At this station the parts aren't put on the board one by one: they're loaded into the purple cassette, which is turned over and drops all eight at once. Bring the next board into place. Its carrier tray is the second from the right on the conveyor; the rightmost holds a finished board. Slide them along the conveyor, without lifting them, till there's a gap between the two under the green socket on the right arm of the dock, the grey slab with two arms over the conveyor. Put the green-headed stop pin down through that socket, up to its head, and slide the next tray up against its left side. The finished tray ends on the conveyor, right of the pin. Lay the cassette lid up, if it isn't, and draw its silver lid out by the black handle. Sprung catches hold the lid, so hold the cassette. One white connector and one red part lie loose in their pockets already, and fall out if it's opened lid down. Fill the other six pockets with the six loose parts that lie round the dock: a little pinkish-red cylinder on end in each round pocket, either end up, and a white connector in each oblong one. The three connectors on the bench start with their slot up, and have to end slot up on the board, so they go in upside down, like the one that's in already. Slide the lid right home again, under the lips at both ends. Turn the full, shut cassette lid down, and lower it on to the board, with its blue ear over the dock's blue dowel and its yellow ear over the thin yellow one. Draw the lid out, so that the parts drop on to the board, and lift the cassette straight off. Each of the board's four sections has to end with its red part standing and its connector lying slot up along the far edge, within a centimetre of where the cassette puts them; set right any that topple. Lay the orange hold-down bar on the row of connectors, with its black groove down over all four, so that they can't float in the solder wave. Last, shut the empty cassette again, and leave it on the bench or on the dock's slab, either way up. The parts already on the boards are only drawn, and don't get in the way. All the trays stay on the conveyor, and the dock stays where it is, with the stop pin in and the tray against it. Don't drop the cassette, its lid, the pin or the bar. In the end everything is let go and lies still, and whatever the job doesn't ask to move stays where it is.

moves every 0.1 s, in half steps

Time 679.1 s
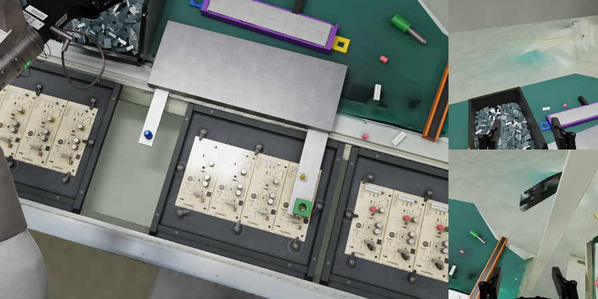C578 R615658305501558581600501497070e615651178 L455658350553528580584500445071e426683228

R487516514498492499500 L509516479497510511500
R475532529495482497500 L515532457491522521500
R472540534493478498493e541434514 L519542445491526527493
R476540533493480496493e541432520 L519544445491526527493
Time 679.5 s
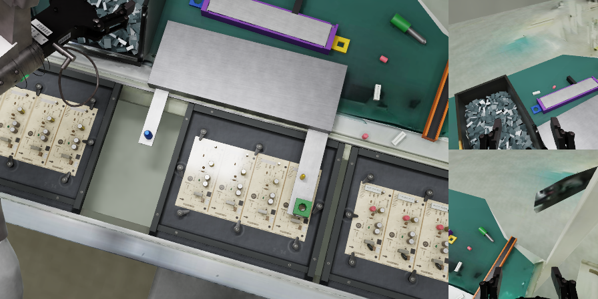C578 R610664311492560580600500510067e619644181 L458664342559539571575508434067e417680225

R475542531492480494492 L520544445489528528491
R472540534493478496500 L519542445489526528495
R475534538495480497494 L519542445491526527494
R475530540495480497500 L520544445491528527500
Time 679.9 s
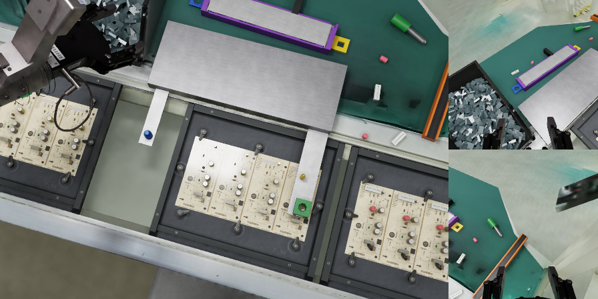C578 R604673317482565574597498525059e623640188 L462672331562555556559515421059e404673223

R471532539495480497494 L520544445489528528494
R472532541495480497500 L520542443488526526500e429442506
R470532541496478499494 L520542443490526525494e430436510
R470532541496478499500 L516546442491528529500
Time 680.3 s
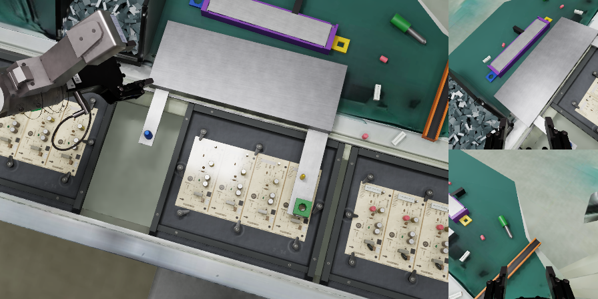C578 R598680324472568568592498540052e622643199 L465680321559569541540519410052e392662225

R472532541495480497493 L518544443489528528494
R469532539495480497495 L520542443489528528500
R469532539495480497494 L520540445491528527494e454434545
R469534539495480497500 L520538445490528525500e457428555
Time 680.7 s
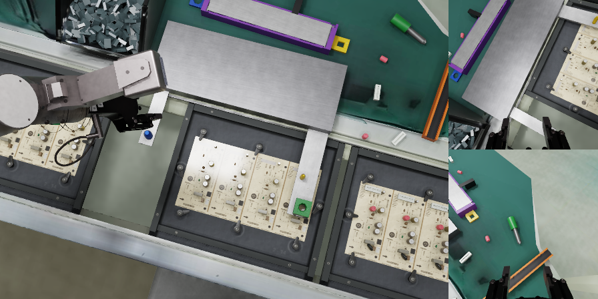C578 R593687330465571561586498551046e620645209 L469687311553581527521518404046e384653231

R469534539496480499494 L516540444491528527494
R469536539496480499500 L516540444491528527495
R471536539495480497494 L519538445491528527494
R469536539495478497500 L519538447491528527500
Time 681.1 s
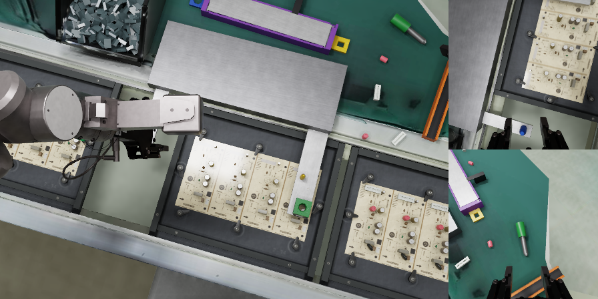C578 R586696338457574552576499565039e615646223 L472697298538592510497512401039e381642245

R472532536495480497494 L518532452492526523494e513476573
R479528530495486497500 L516526460493522519495e516484562
R484520525498488499500 L511520470496518516500
R490512515498494499500 L510510485498510509500
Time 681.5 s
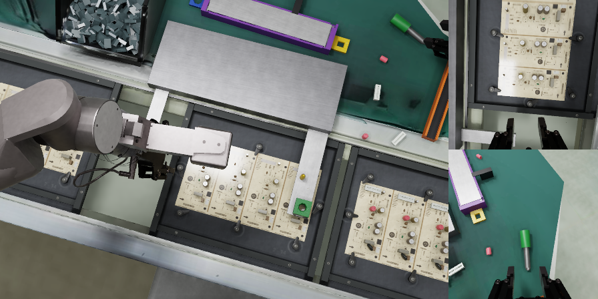C578 R582701343453576545569500572034e611645232 L474702291527596501483506402034e383640256

R494512508498498499500 L510510485498508507500
R495514505 L506512484496508507500e510488530
R497518505500496500500 L507512481496508507500e509484533
R497514505 L500508494500506508500
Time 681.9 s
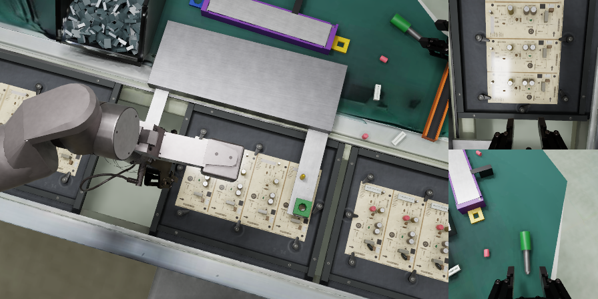C578 R581704344452576544567500574034e609645235 L476704288521598498477503403033e386639261

R497512503 L504506491500506506500
R497510503 L506508490497506505500
R499512502499498498500 L505508488497506505500e509486525
R499516502 L506508490497506505500e509482527
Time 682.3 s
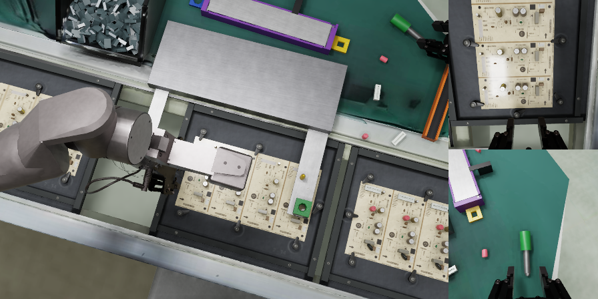C578 R581706345452577543567499574034e608646236 L477706285518598495473500404033e388639265

R497508503 L499504498
hold
hold
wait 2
R492512510500494500500 L504528501
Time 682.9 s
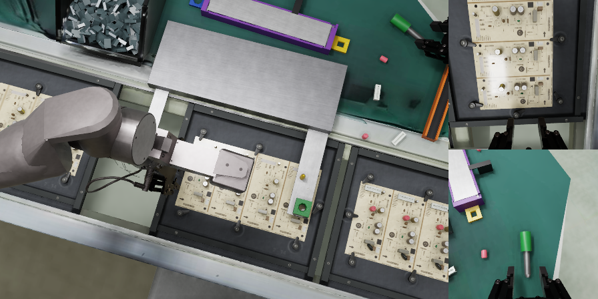C578 R580707345452577543566499575034e607646237 L477707286517599495472500404033e388638266

R484524519500490500500 L504556501
R480528520498494501500 L501556496
R482526517 L498540494
R490514509500500500466 L501520498e501496502
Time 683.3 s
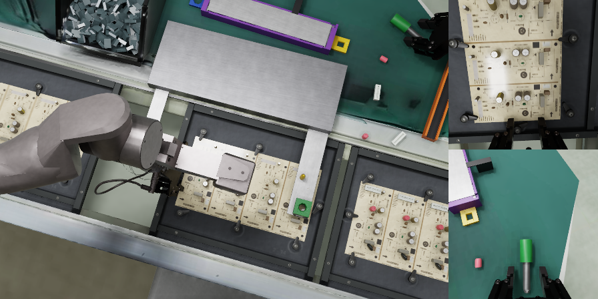C578 R577711348450577541563500577034e602646242 L478715286517599495472500404033e389641266

R495506503500500500466 L499508496e499492504
R500502500500500500478 L495506495
R500500500500500500492 L500500500500500500500
R500500500500500500492 L500500500
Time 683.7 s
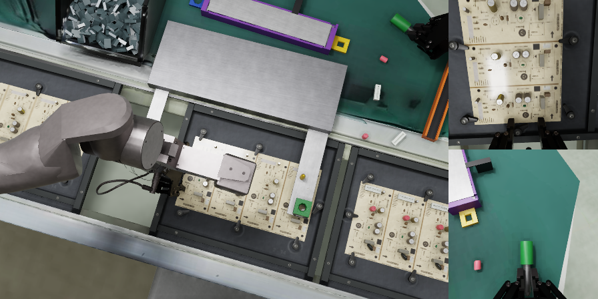C578 R577712349450577541563500577009e602646243 L478715286517598495472500404033e389641266

R500500500500500500492
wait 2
R499472498 L495500503500500500505
R499444498 L491500506500500500505
R494440491505498505492 L486500508
R489454482508498508492 L485500506
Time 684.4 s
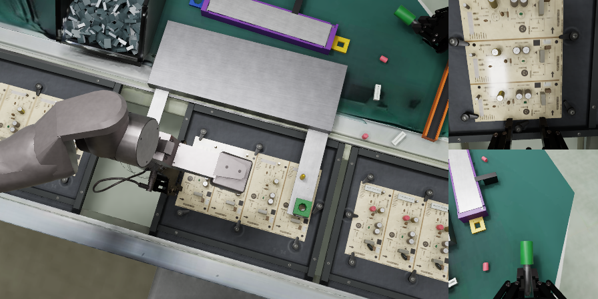C578 R576703348449575542563500578009e605645240 L477715286517598495472500404037e388639265

R487482466509498510492 L473500509
R483494461509498512492 L464500512e478464487
R480500456509498512492 L454502514e475458484
R480500456511498511492 L452502515
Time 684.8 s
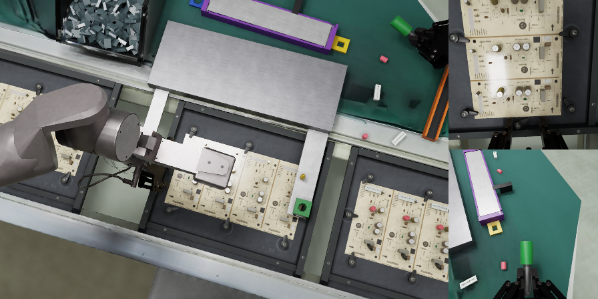C578 R572701341443568546562498579009e610648230 L471715288518598495471500404037e384634262

R480500456511496511492 L454502514
R479502454509496512492 L455502516
R480500456509498512492 L455502516
R480500456509498512492 L453502517
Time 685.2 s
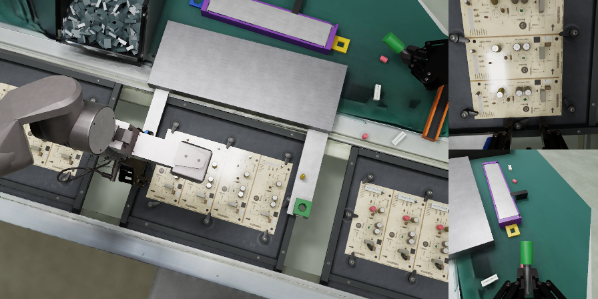C578 R568700333437559550560497580009e613652219 L463715290518598495471500404037e381628259

R483500459509498512492 L485476506
R484500465509498510492 L518452497499498498500
R487502468506498509492 L540440495
R486500471506498509492 L554456508497502488500
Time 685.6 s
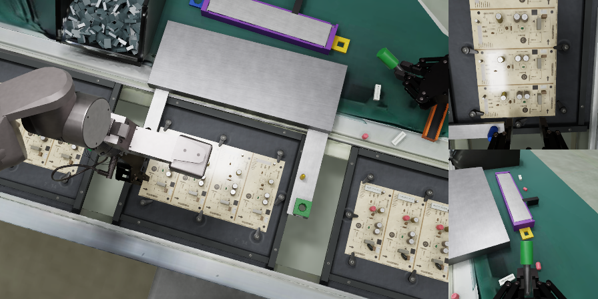C578 R565700327432551553559496580009e614653212 L466708289520598493472499404037e381627259

R486500471506498509491 L569470517492504479500
R486498471506498509491 L570478523490502478500
R488500470506500509492 L568480523490502480500
R488500470506500509492 L573480524490502478500
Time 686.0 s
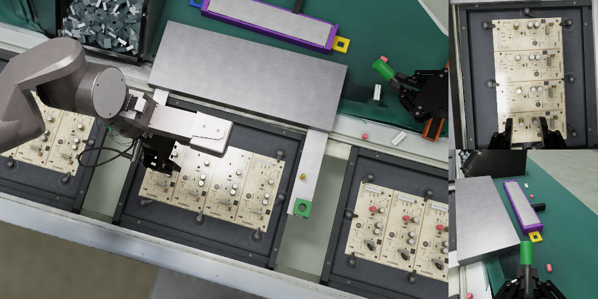C578 R562699321429544555559495581009e615654206 L480703293534593485470496405037e385633265

R485500469506498507491 L575482524489502476500
R486498471506498509491 L573482524489502476500
R486498471506498509491 L572482522490502478500e532520533
R488500470506498509491 L572480522490502478500e534516534
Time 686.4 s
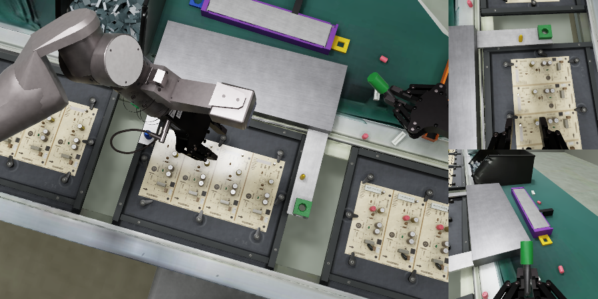C578 R560698316426537555558494581009e615654201 L495699296548584477467493406037e391639270

R486498471506498509491 L571482525490504478500
R488500470506498509491 L570484523490502478500
R486498471506498509491 L572484520488502478500
R486500471506500509491 L572482522488502478500
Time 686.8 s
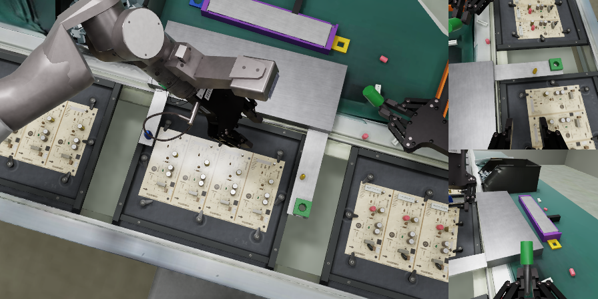C578 R557698311423530556557493582009e616654197 L509696300560574470464491407037e399644275

R486498471506500509491 L572480522490502478500
R485500469506498509491 L572480522489502476500
R488498470506498509491 L572480522488502476500e549514528
R488498470506498509491 L572482522488502478500e553510529
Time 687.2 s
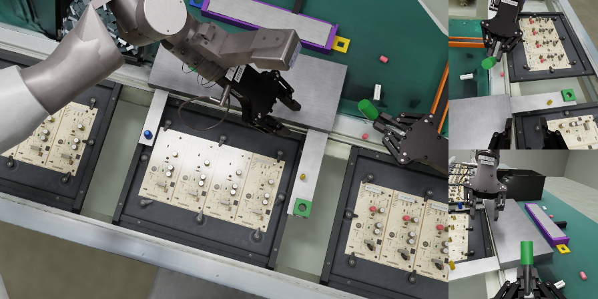C578 R554697305421522557556492582009e615654193 L523692304571560463461489408037e409649280

R489498474506498507491 L564486522491502482500
R491500484 L542492511494502487500
R496500493 L534494510495502489500
L536490509493502489500
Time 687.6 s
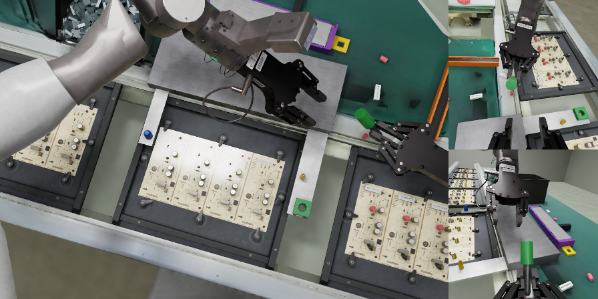C578 R553698302420520556556492582009e615654191 L532690307576551459459489410037e416651283

L536490509494502491500e527496516
L529490509495500491500e521492515
L521496509
L516498504499502496500
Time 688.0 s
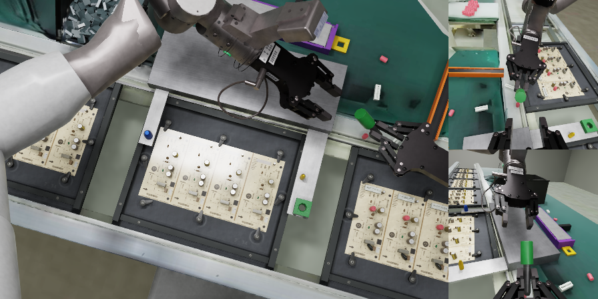C578 R553697302420519556556492582009e615654191 L537689308578545458458489410037e420651285

L515496502498502494500
L515498502
L515496502497500497500
L515496502497502495500e511490511
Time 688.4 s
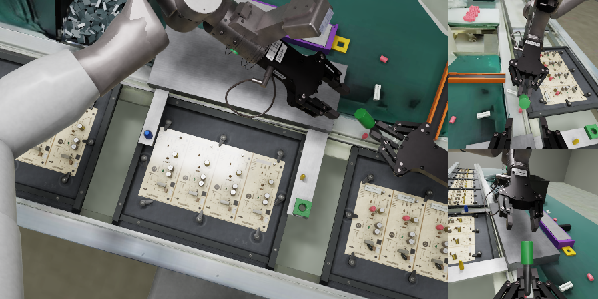C578 R553697302420519556556492582009e615654191 L540688309580542456457488411037e423652286

L509496504e505486511
L503502503
hold
hold
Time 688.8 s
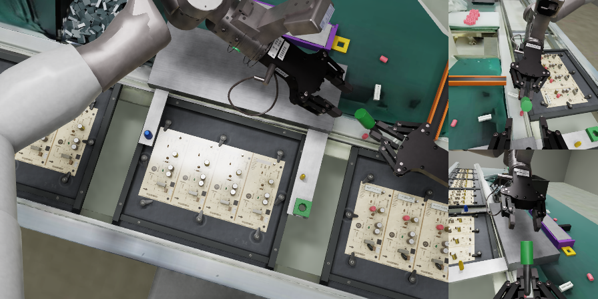C578 R553697302420519557556492582010e615654191 L541688309580541456456488411037e424650287

hold
L525510485506498507500
L551520472511496511500
L547514465511500510500
L532512473505502505500
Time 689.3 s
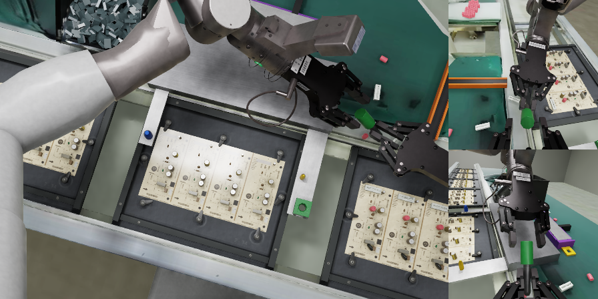C578 R553697302420519557556492582010e615654191 L548691305578548460459491409037e427651288

L526514483
L517510487
L505506495
L500504500501498502463
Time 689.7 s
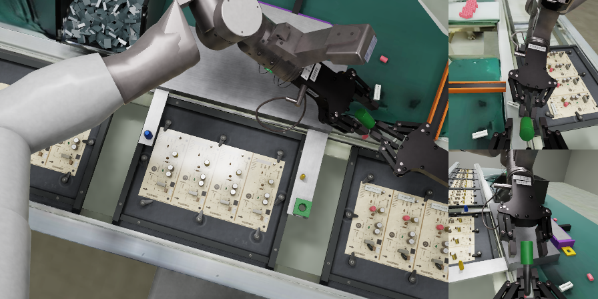C578 R553697302420519557556492582010e615654191 L551692304578549460459492409031e429651288

L500504500501498502463
L499502498501500502475
L498502501500500500482
L498502501500500500482
L498502501500500500482
R500500500501500502523
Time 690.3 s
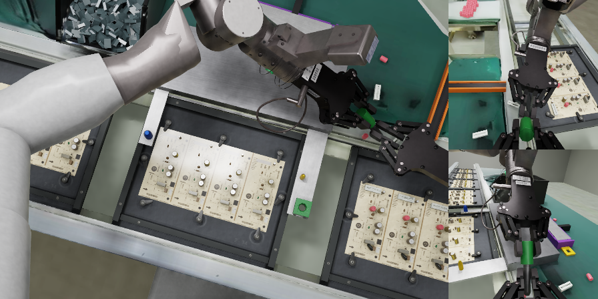C578 R553697302420519557556492582011e615654191 L551692304578549461459492409019e429651288

R500500500501500502523
R500500500500500500519
R502502499500502500505
hold
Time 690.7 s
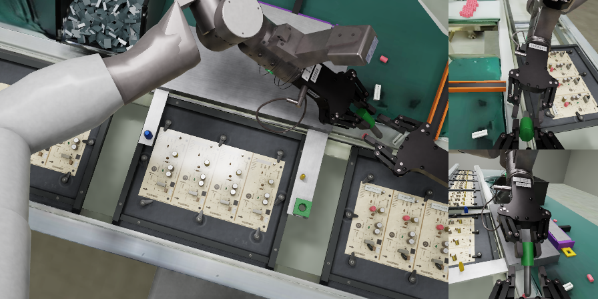C578 R553697302420518557556492582031e615654191 L551692304578549461459491409019e429651288

hold
hold
R528494488499498496500
R552488472496496493500
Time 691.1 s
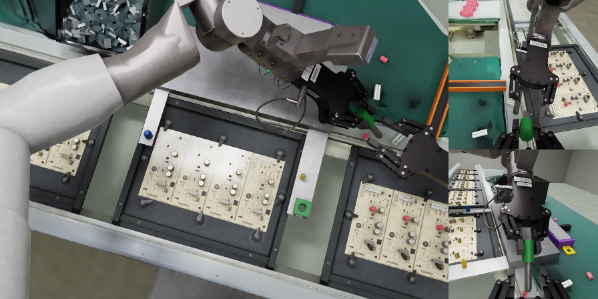C578 R556696300419520556555492583032e616652190 L551692304578549461459491409019e428651288

R544490480497498495500
R524494496493496488500 L476492494506502509490
R519494507489490480500 L453482488510504516490
R522484519487488474505 L454482467516506523490
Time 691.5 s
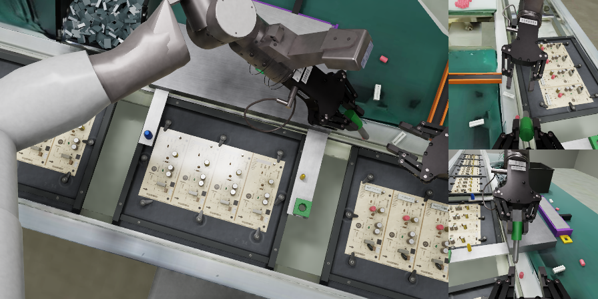C578 R561696299420532550551493586033e619647190 L545691302573557462459492409019e424648288

R521484523487488474505 L463492448520508530490
R516482523487486474505 L470496434523510531490
R517482526487488474500 L471494437523510531490
R518482528487488474500 L468494436523510531490
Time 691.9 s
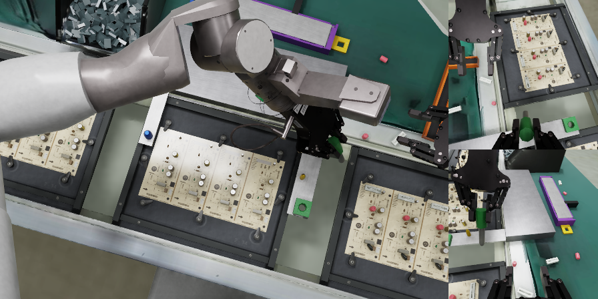C578 R565694302423552537541495591038e621645198 L538691291556577469456496410019e422642291

R517482526487488474500 L469494438523510531490e515474517
R516482529487488474500 L470496435522510529490e526474520
R515482527489488476500 L475496436520510528490
R508486523494492485500 L483496459513508517490
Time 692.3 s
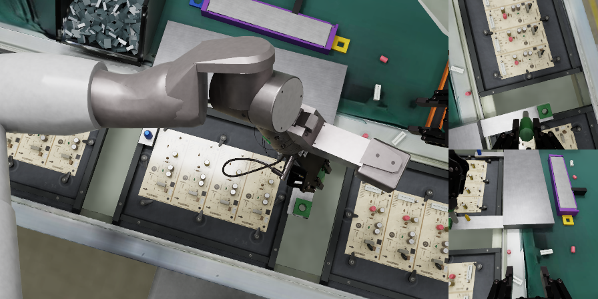C578 R568692306431568525532497595038e621644208 L532691280537590478452499412019e426636295

R509488518494494487506 L487496466512506513490
R510494514492494486506e505470540 L484502471513504517490
R509490516493494488500e506464540 L487500466510508516490
R512492513495496489500 L489500476509506512490
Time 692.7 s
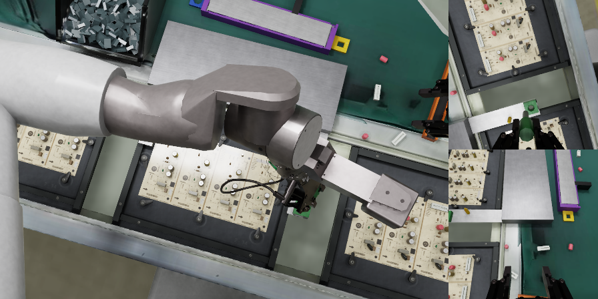C578 R570691308436575519528500596043e621640215 L529691274527595483450499413019e431631297

R506494509498498494500 L493508489508502506490e517444516
R501498504 L494512500507502504490
Re507480504 L495516495
Re508474506 L496514493501502504490
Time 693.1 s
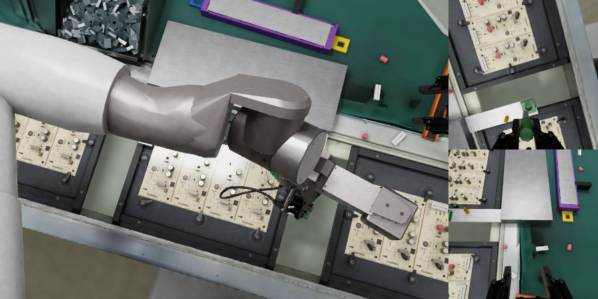C578 R569691308437575518527500596043e621638216 L528693273525596486449500414019e433625299

R506500500 L496514493e511490503
R505498503 L498514494503502503490
L498510501
L499506498
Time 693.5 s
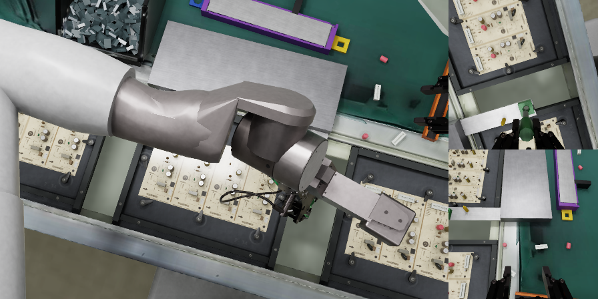C578 R570691309437576518527500596043e622636217 L528696272523596487449500414019e435625299

Re503488503
Re503488503 Le502490501
R504500501 Le502490501
hold
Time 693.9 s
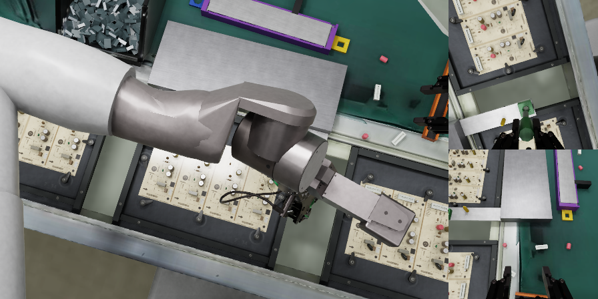C578 R570691309437576518527500596043e622635217 L528696272523596487449500414019e435624299

hold
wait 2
L500502500499500498506
L501506498497500495500
L499510498
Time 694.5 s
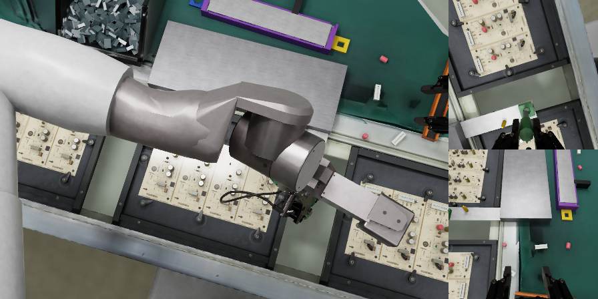C578 R570691309437576518527500596043e622635217 L528696272525596486448501414019e434624299

L498512499e499486502
L498512501e505480503
L497510505
L498506501
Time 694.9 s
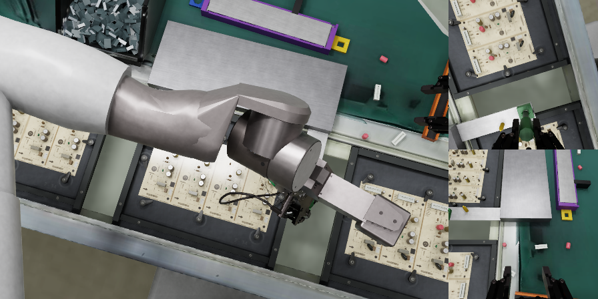C578 R570691309437576518527500596043e622635217 L528698271525596485448500414019e434622299

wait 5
L499504502
L499506502
L499512502
L499514502e507484502
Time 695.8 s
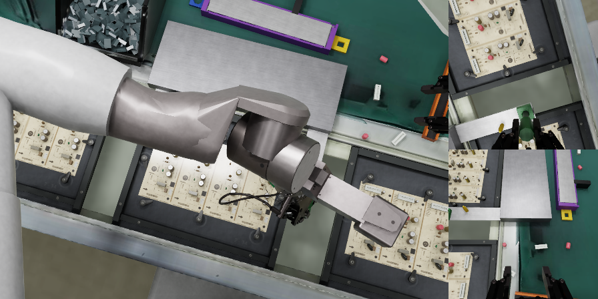C578 R570691309437576518527500596043e622635217 L528700271525596485449500414019e434622299

L499516502e509478504
L499514502
L501518502
L501520502
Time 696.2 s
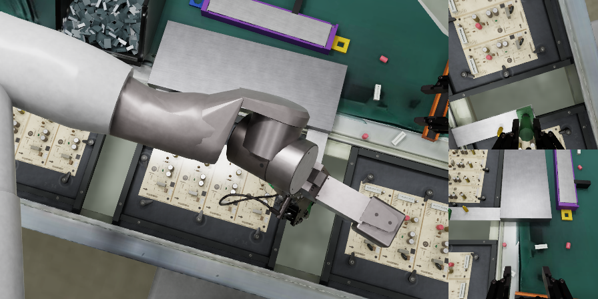C578 R570691309437576518527500596043e622635217 L528703271525596485448500414019e435620300

L499518502e511488503
L499516502e511480503
L499514502
L499516502
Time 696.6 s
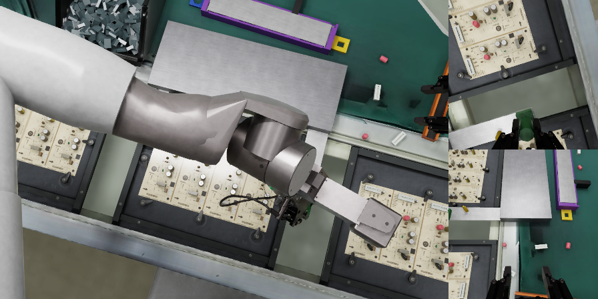C578 R570691309437576518527500596043e622635217 L528706271525596485448501414019e436618300

L499514502
L499508502e509490502
L499504502e509486502
L499504502
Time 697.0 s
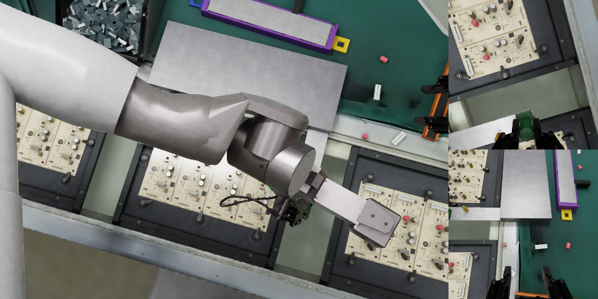C578 R570691309437576518527500596043e622635217 L528707271525596485448501414019e437617300

L499504502
L499504502
L499504502
L499502502
L499502502
L499504502
L499504502
L499502502
L499502502
L499504502
L499504502501498502515
L499502502501498502515
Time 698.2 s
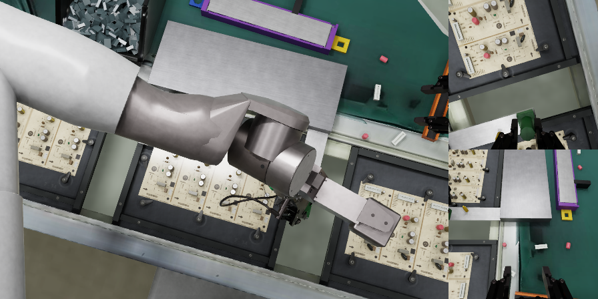C578 R570691309437576518527500596043e622635217 L528707272525596486449501414022e437617300

L500500500500500500511
L501498496
L501500496
L501500496
hold
L495472497499496502500
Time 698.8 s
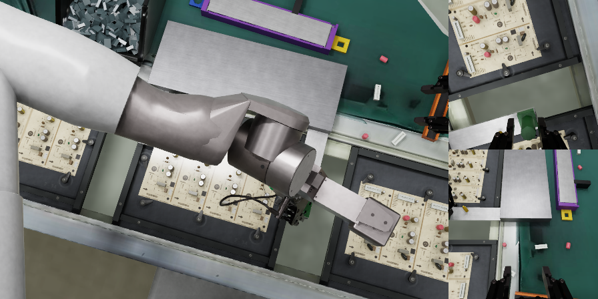C578 R570691309437576518527500596043e622635217 L527707272524596486450500414033e437617300

L488446501501492504500
L480460511505484505507
L474492511505480509507e491496498
L471508501501482510505e498498501
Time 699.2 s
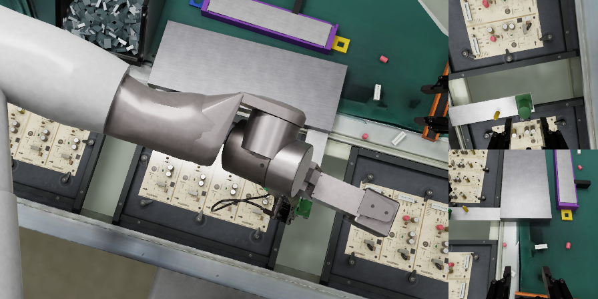C578 R570691309437576518527500596043e622635217 L522702274520598491460500408039e435617300

L477508508504488507506
L483506505503490505505
L487504499501490504500
L489502499501492504500e504482501
